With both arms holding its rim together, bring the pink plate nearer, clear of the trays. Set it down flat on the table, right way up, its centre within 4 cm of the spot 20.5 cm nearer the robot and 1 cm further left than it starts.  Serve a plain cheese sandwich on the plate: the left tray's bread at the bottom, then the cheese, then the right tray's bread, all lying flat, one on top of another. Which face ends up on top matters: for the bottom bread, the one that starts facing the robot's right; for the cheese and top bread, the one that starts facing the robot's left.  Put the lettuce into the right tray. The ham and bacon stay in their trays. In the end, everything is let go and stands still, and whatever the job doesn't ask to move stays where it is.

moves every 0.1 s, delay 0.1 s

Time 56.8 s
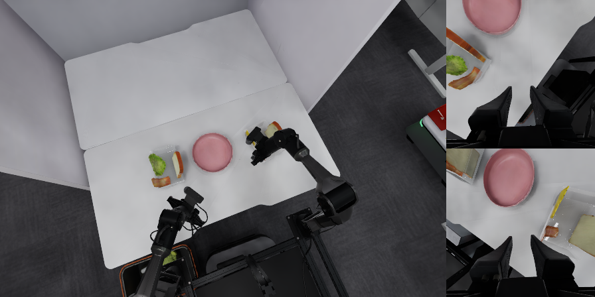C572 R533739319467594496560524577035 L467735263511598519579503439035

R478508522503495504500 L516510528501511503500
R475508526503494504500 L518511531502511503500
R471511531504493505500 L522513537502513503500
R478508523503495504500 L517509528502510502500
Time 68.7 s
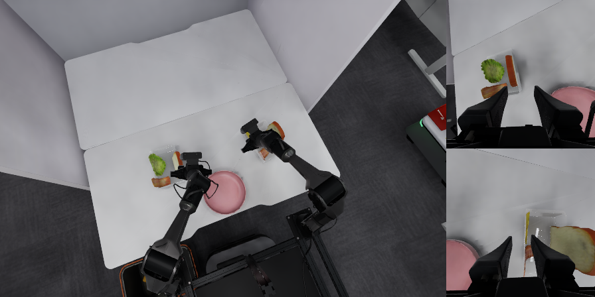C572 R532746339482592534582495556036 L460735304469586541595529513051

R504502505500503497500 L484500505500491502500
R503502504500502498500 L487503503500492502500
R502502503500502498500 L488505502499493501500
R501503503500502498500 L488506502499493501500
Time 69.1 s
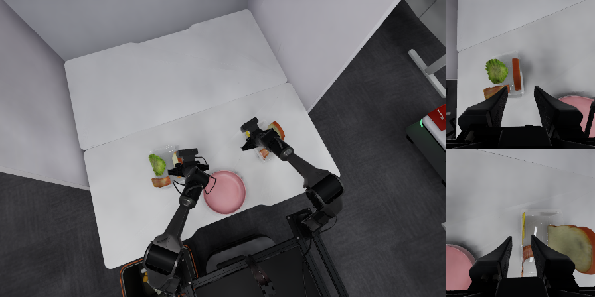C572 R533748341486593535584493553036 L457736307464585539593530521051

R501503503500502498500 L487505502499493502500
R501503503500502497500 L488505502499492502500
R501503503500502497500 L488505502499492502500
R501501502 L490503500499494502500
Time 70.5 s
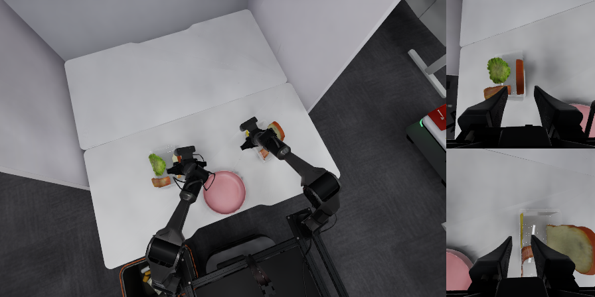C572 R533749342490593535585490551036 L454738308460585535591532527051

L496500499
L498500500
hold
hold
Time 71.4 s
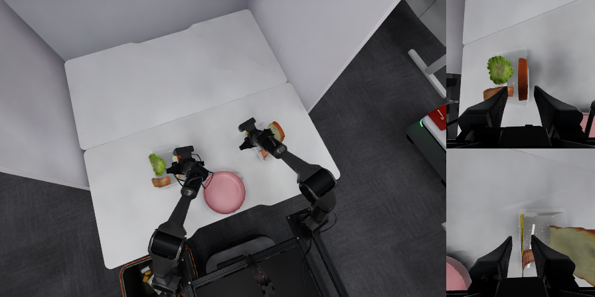C572 R533756344492593535586489550036 L450745310455583532588537529051

R497512509 L494515509
R498506505 L498508505
R499502503 L500505503
R499500502501500501464 L501503501501502499460
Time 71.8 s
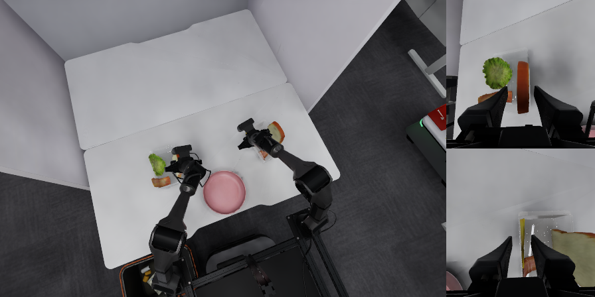C572 R532760346492593536586488549036 L447750312455583532588537529051

R499500502501500501464 L502503501501502499460
R499500502501500501479 L502502501501501499470
L502501501501501499489
hold
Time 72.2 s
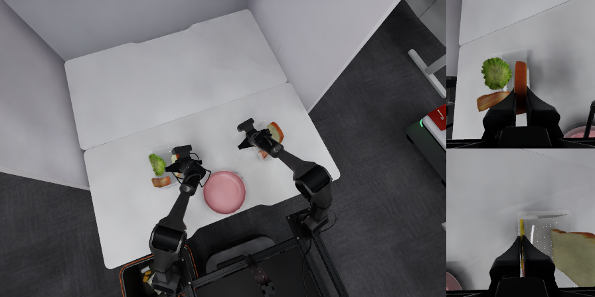C572 R532760346492593536586488549003 L447750313455583533589537528011

hold
hold
L501501501500501499504
R500487500 L502487500
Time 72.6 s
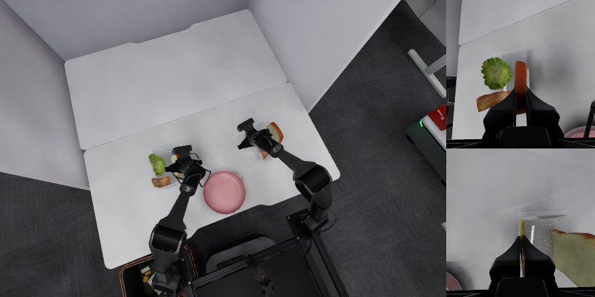C572 R532760346492593537586488549003 L447751313455583533589536528011

R501474500 L504473500
R497460497 L506454500505501498500
R493450493 L508441499509501497500
R491453491 L516449492512503491500
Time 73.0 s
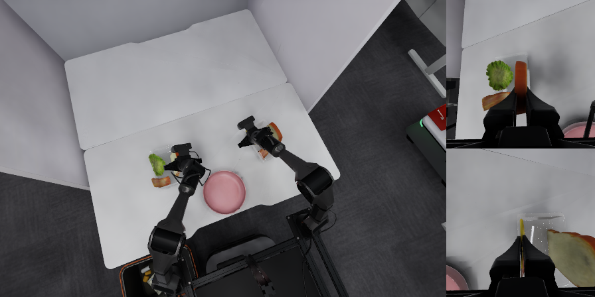C572 R531751347492592538587488548003 L448741314456582537589535529010

R490460488 L526463485514506487500
R494476490 L533481479513507483500
R497488492 L537492480514507480500
R499494494 L539497480513507478500
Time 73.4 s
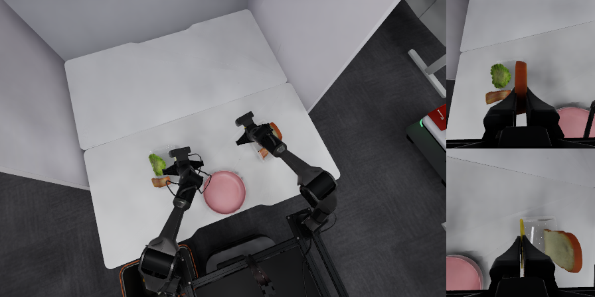C572 R529742345492592538587488548003 L455732308470581550594518528010

R500496495 L539498479513506477500
R499496496 L539499479512506476500
R499496496 L539499479512505475500
R499496496 L539500479511505475500
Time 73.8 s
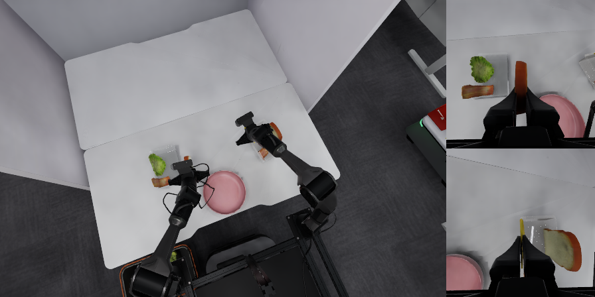C572 R529742345492592538587488548003 L464734301489579560597496523010

R499496496 L539500479510504475500
R499496496 L539500478509504474500
R499496496 L539500478508503474500
R499496497 L539501478507503473500
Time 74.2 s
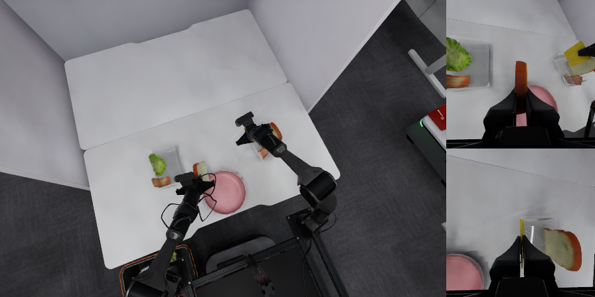C572 R529742345492592538587488548003 L476737292514573567593466517010

R499496498 L538501479506502473500
R500498499 L537502479504502473500
L536503479503502473500
L535507479501503473500
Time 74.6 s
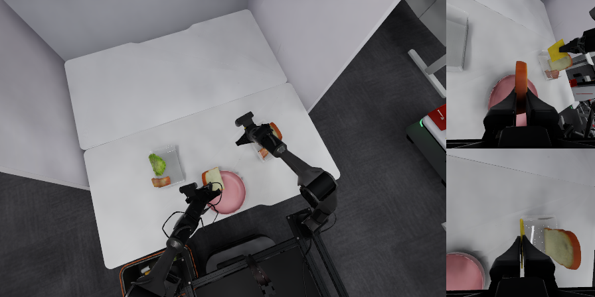C572 R528741345492592537587488549003 L487741285533564569580442516010

L533509480500503475500
L523507487499501482500
L515512493497498485500
L509515497496496486500
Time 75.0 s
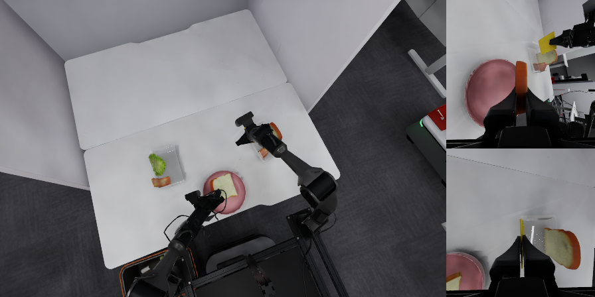C572 R528741345492592537586488549003 L494744279547557568567427515010

L507517498495496487500
L505511499497496490500
L503508501499497493500
L501508502500498496500
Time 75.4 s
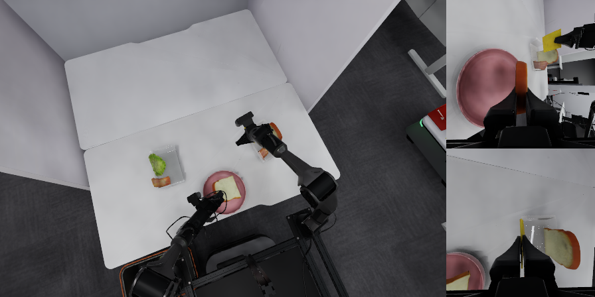C572 R528741344491592537586488549003 L496750278551555566557421522010

L500508502501498497500
L500508502
L500507502
L500507502
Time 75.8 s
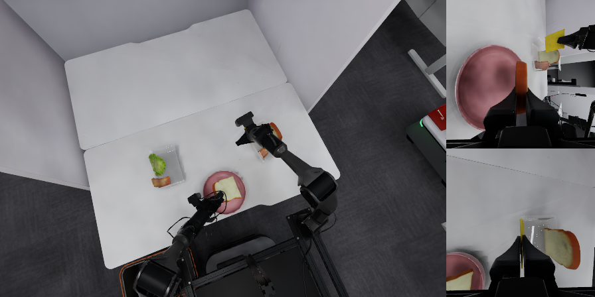C572 R528741344491592537586488549003 L497753278551554566555420523010

L500507502501499499500
L499504502
L499501502
hold
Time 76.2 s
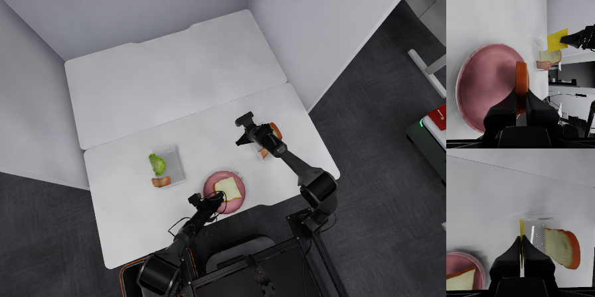C572 R528741344491592537586488549003 L497755278551555566555420523010

hold
hold
L500503502
L501508503501500499500
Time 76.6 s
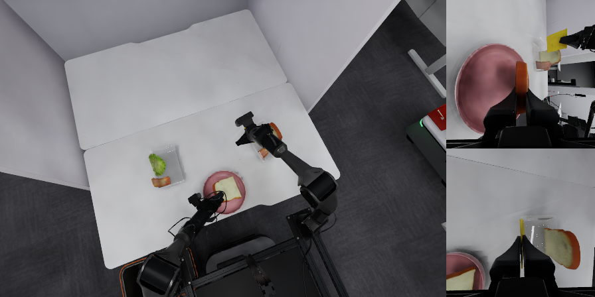C572 R528741344491592537586488549003 L497755278551554567555419523010

L501509502
L501507502
L500503501501500499540
L499502501500500500540
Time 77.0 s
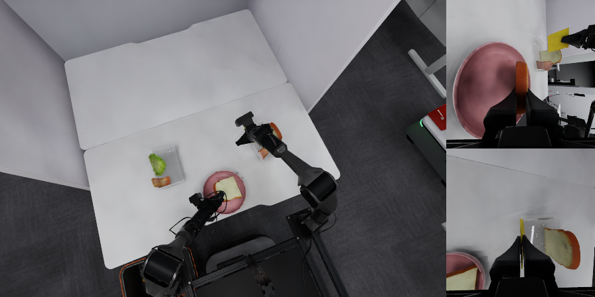C572 R528741344491592537586488549003 L497757279552553567554419522016

L499501500500500500540
L499501500500500500533
L499501500500500500520
L499501500500500501507
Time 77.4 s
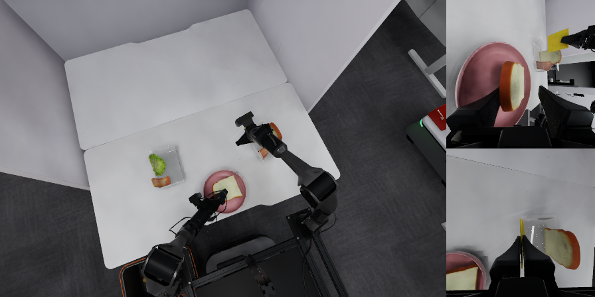C572 R528741344491592537586488549003 L497757279552552567553418522072

hold
hold
hold
L494502492
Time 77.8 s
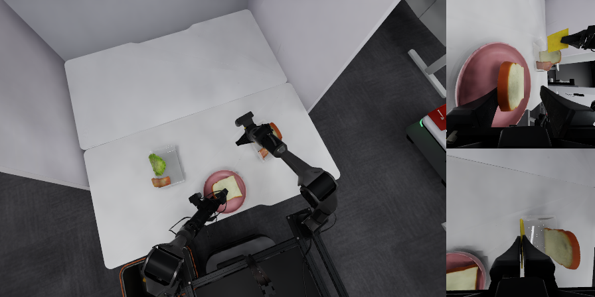C572 R528741344491592537586488549003 L497757279552552567554418522075

L488503485
L484499480
L484492480
L488476486507503503500
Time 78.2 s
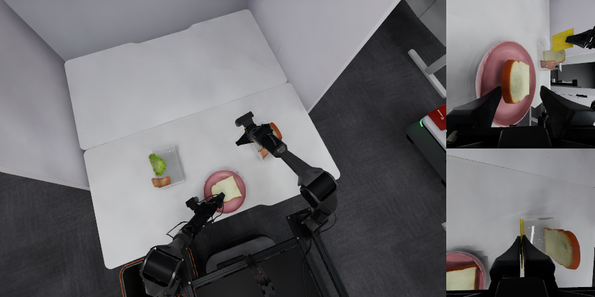C572 R528741344491592537586488549003 L493759274551555567554420525075

L492463491512506507500
R495500490496498504498 L484464500513504513469
R490501479493495507498 L473474506510501518469
R490501480493495507498 L475487506505499516482
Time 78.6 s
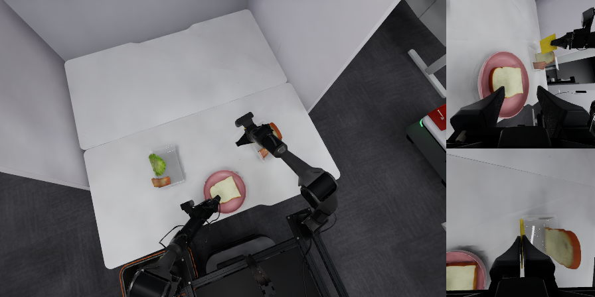C572 R527741342488593534586492551003 L487748273547550572562423513047

R488502477492494508498 L472492511502497515500
R486501473492494510498 L468493516502496516500
R486501474492494510498 L468493517502495515500
R484501473492494512498 L466494517500495515500
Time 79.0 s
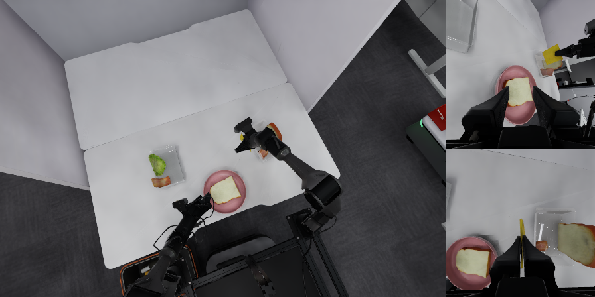C572 R523741332478595522582506557003 L477747277535556575574434514045

R483500472492494513498 L463494518499495516500
R484500474492494513498 L464494518499495515500
R483500474492495513498 L464495518498495515500
R483500473492495514498 L462495519496495516500
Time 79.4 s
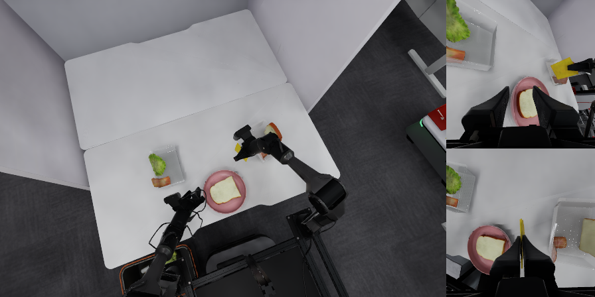C572 R519742321464593510576523561003 L465746282521562576582447521045

R484499474493495513498 L463495519496495515500
R483499473493496513498 L461497518494496515500
R482499472493496514498 L460500518492496515500
R482500472493497513498 L460500518492496514500
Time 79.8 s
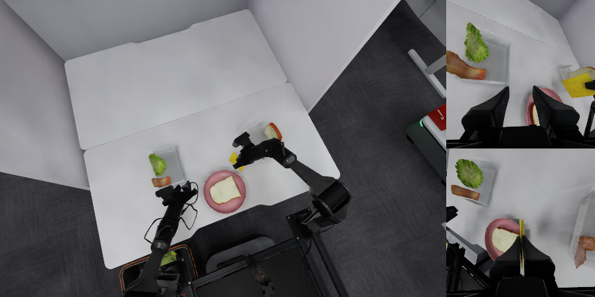C572 R514742312453588499569537562003 L455744288509567574588459526045

R481500470493497514498 L459500518491496514500
R480500468493497514498 L458499518490496513500
R480500467493497514498 L458499518490496513500
R479500465493497513498 L459499517489497511500
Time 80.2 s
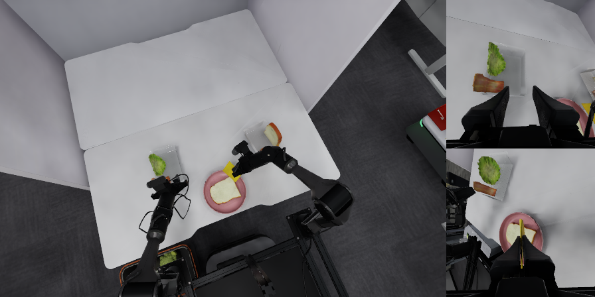C572 R509743300441580488560553560003 L441744294494573568591476533045

R479501464493497513498 L459500517488497511500
R478501463493498513498 L458500517488497511500
R485501476496499509498 L471500511491498507500
R488508483495502507498 L474503510491498507500
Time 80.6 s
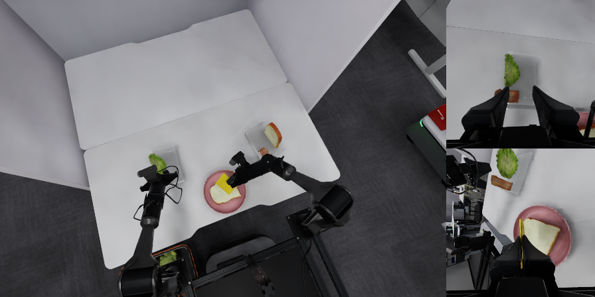C572 R502743286430569479549567556003 L428744301483580558592492539045

R490514487494503506498 L475505511490500507500
R490518487493504505498 L475505511490499507500
R491519489493504504498 L477504509491500507500
R494514494496503502498 L484502505494500505500
